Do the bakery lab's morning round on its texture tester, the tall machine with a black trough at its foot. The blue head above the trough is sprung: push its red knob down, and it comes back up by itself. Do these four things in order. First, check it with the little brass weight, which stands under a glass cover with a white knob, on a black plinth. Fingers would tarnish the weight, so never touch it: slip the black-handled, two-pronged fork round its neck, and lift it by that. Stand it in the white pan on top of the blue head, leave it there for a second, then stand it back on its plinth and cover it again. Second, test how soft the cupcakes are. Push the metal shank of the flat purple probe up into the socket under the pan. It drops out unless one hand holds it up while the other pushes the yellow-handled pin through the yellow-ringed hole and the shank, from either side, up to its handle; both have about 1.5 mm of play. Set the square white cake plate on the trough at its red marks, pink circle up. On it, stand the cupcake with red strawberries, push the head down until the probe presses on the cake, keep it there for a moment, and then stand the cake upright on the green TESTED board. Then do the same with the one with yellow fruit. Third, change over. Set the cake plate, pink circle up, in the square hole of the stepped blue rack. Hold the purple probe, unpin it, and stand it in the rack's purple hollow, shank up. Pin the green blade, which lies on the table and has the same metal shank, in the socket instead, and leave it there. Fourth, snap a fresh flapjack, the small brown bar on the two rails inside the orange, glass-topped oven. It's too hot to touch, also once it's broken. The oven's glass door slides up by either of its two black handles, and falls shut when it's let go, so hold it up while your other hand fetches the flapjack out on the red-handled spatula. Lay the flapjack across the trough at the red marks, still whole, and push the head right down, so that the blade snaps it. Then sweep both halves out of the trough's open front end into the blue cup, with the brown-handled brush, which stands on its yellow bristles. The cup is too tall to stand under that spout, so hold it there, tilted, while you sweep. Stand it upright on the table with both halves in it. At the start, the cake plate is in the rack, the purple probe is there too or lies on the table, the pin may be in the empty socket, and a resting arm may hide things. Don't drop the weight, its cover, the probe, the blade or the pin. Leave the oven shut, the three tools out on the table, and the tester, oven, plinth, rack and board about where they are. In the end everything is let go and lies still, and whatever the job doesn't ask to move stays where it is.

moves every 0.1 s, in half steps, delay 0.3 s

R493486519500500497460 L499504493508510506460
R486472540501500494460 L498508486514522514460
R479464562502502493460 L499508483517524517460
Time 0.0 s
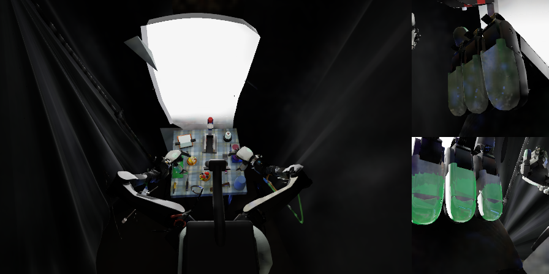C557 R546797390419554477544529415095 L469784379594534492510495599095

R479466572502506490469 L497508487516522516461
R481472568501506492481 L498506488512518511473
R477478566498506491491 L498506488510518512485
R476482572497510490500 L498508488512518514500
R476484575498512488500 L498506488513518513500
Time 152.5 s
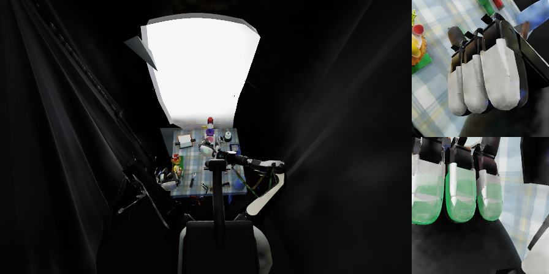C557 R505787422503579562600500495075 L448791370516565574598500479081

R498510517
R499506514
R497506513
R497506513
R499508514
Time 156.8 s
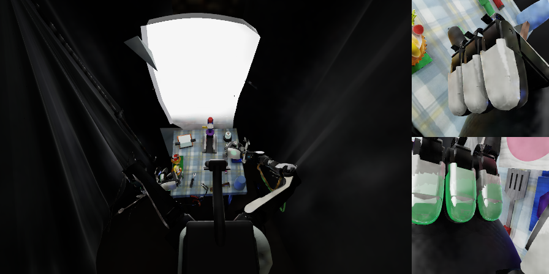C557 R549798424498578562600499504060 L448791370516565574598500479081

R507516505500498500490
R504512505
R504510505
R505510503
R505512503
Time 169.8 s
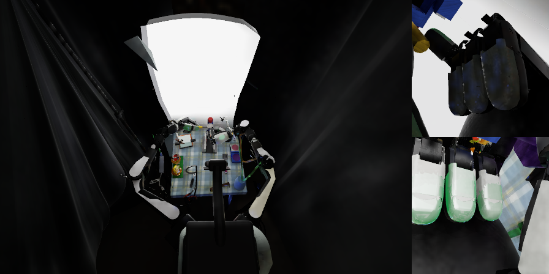C557 R506764430453572551573499568018 L485752430597477509503549587013

R534510453500508500490 L493502501
R557514453501516502490 L496502501
R552512469501514502490
R563520476499520498490
R569522479500528500490
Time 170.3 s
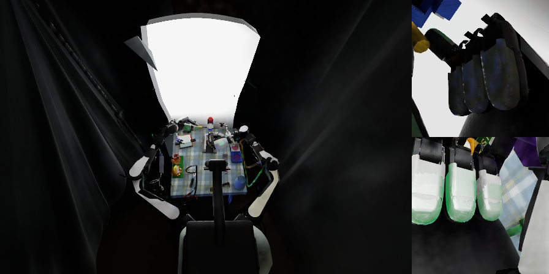C557 R508770422454572552575500567018 L485752430597477509503549587013

R565522472501526502490
R575530474499528498490
R577532480499532498490
R568528482499528498490
R568532482499528498490
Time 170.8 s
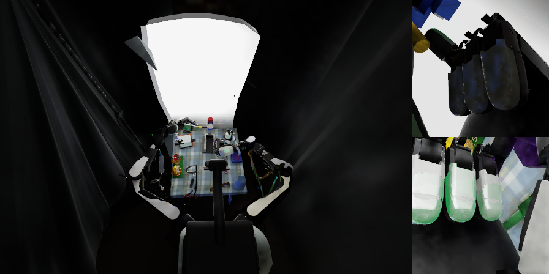C557 R520777415463572559585500553018 L485753430597477510503549587013

R570534481500530500490
R561530483499526498490
R563536482496526498490
R565538485499530498490
R561538486497528500490
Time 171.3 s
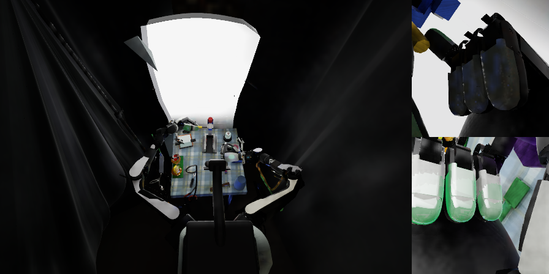C557 R533783411476571566594501534018 L485753430597477510503549587013

R552542485496524498490
R544536487497520500490
R538534489497518500490
R531530490497514500490
R518520493498508501490
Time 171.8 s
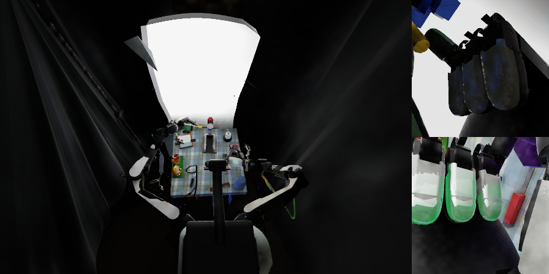C557 R546791408490571569599500514018 L485753430597477510503549587013

R510518494498506501490
R507516496
R509516498500504500490
R508516501500504500490
R511516501
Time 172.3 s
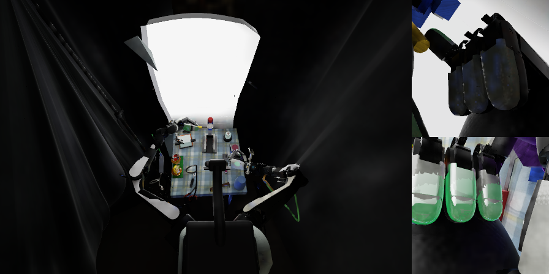C557 R551797406497572569600500504018 L485753430597477510503549587013

R511514501500504500490
R510512502
R507508502
R505502503
R504500505
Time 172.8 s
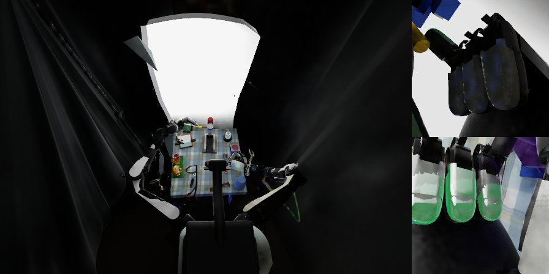C557 R553800406498572569600501502018 L485753430597477510503549587013

R504498505
R503498503
R503500503
R503500503
hold
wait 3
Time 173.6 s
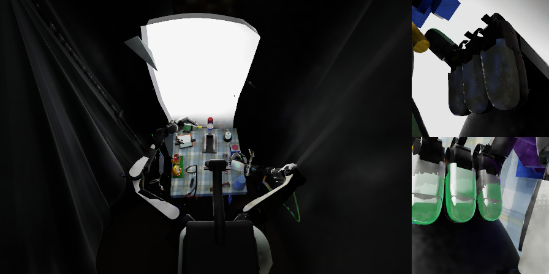C557 R553801406498572569600501502018 L485753430597477510503549587013

R503506500502500506490
R506512501502500512490
R504514499499500508490
R499512496
R498510494
R498508494
R499510493
